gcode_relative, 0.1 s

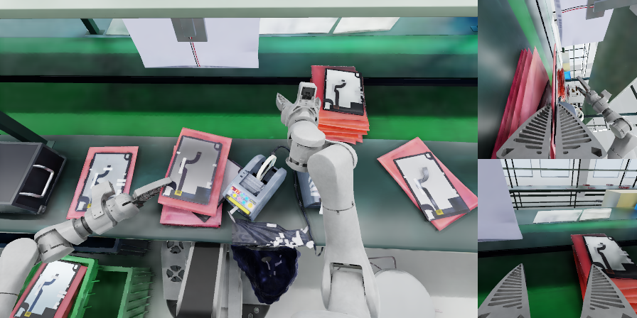R 628 -303 179, 85 -13 -50, -14 -99 1, 119. L 353 126 89, 59 -80 -14, -2 -19 98, 6. Camera 104 -138 770, 44 4 -90, 3 -100 -3

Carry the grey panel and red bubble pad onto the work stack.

T1 G91 G1 X0.0 Y0.0 Z0.0 A0.0 B0.0 C0.0 S119.7
T2 G91 G1 X-2.0 Y-0.9 Z-0.3 A0.0 B0.0 C0.0 S0.0
